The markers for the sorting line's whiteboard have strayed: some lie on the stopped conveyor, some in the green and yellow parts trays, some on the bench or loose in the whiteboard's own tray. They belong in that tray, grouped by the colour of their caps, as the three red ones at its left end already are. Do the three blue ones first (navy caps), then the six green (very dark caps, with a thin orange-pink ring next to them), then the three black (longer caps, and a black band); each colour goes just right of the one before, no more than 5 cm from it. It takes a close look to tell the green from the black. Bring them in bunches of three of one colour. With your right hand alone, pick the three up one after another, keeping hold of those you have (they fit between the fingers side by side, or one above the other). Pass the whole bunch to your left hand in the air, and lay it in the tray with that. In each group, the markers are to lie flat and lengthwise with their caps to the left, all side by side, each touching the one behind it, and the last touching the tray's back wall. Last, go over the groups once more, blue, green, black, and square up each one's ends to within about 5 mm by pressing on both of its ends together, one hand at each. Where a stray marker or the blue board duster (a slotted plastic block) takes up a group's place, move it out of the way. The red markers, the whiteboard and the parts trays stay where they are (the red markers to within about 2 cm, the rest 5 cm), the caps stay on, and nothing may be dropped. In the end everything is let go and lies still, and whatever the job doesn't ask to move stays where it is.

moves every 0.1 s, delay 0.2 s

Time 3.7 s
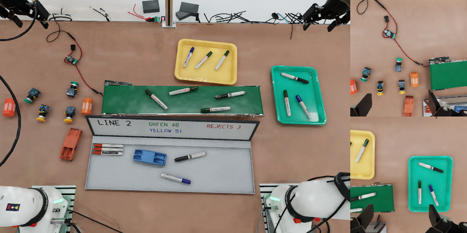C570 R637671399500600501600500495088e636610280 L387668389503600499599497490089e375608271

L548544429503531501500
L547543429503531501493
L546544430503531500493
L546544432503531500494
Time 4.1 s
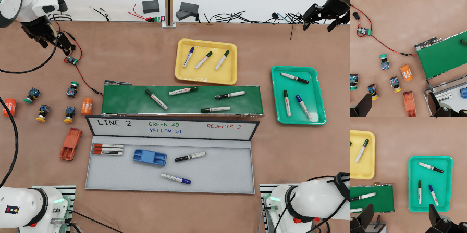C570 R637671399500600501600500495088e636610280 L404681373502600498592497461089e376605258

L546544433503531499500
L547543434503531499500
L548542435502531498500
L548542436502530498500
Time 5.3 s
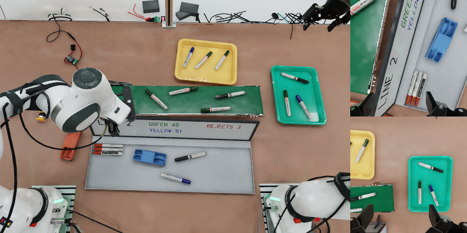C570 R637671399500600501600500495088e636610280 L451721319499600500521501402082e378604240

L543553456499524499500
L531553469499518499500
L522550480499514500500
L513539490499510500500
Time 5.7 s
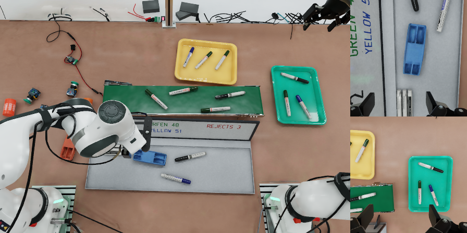C570 R637671399500600501600500495088e636610280 L466735303500600501495501400082e383605245

L508528495500507500500
L505515498501505500500
L504505500501503500500
L504499501
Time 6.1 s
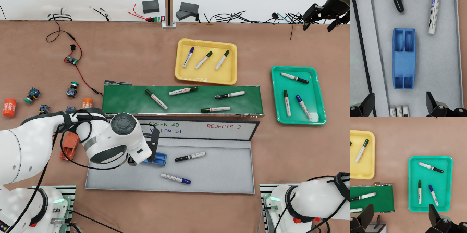C570 R637671399500600501600500495088e636610280 L469747299499600499485498401082e389606253

L504497501
L504497501
L503497501
L503498501
L502498501
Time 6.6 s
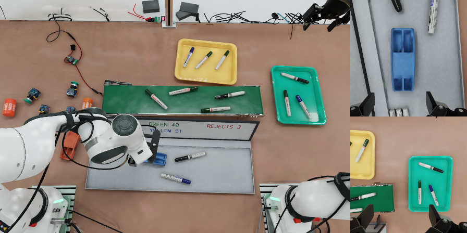C570 R637671399500600501600500495088e636610280 L470748299499600499484498401082e390607255

hold
hold
hold
hold
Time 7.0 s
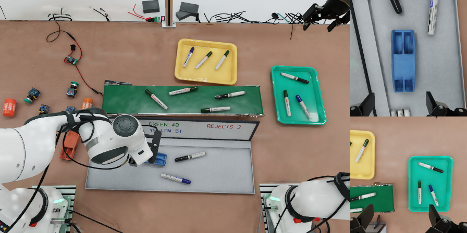C570 R637671399500600501600500495088e636610280 L471747299499600499483499401082e391607255

L510516498
L520531495
L527547491
L531558488
L527556490496499500500
L521550495496499500500
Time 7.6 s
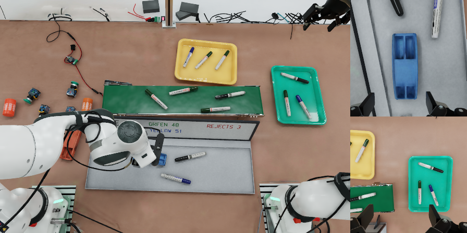C570 R637671399500600501600500495088e636610280 L474753298500600503482503402082e395609260

L513538500
L508528502
L504516502
L503508502
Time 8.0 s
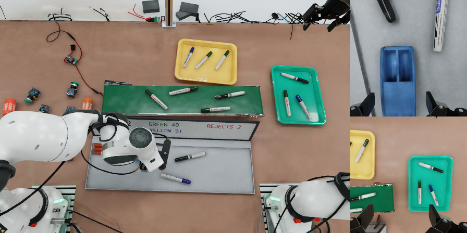C570 R637671399500600501600500495088e636610280 L480767296500600500482500402082e404615271

L502503502500499500460
L501502502501499500460
L500502502500499500460
L500503501500499500460
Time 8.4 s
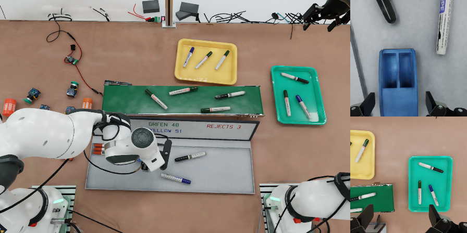C570 R637671399500600501600500495088e636610280 L481769296500600500482500402073e406617273

L499503501500499500460
L499503501500499500460
L499503500500499500460
L499502500
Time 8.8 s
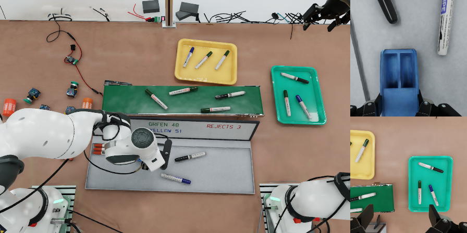C570 R637671399500600501600500495088e636610280 L481769296500600500483500402053e406617273

L499502500
L499502500
L499502500
L499491500
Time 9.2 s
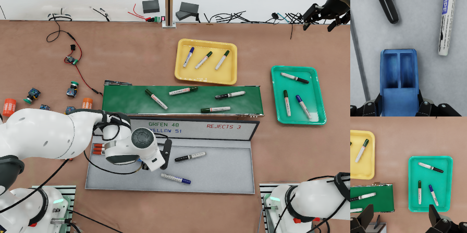C570 R637671399500600501600500495088e636610280 L481769296500600500483500401053e406616273

L499479500
L485467495
L471455490499498500490
L447458482500497501490
L425466476501496501490
L410475472502496502490
L405482472503496501490
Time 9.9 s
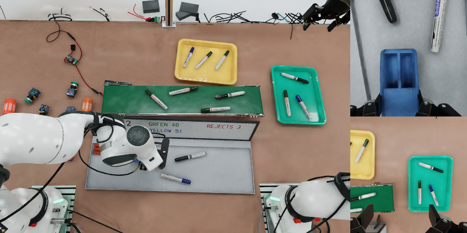C570 R637671399500600501600500495088e636610280 L477763294501600498487498401053e400613267

L406484474504495500490
L408486475505495499490
L420486478505496499490
L439484484505498498490
